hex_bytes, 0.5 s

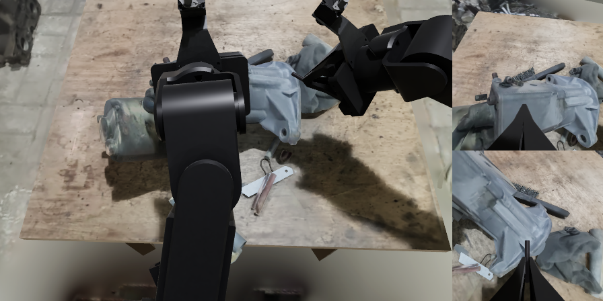R 112 411 311, -57 72 39, 55 -1 83, 4. L -40 366 292, -7 63 77, 100 0 9, 0. Camera 548, -2 90 44, 100 3 0

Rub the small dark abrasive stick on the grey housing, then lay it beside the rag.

6439C66867D27D9810FFF800800800800800800FFF
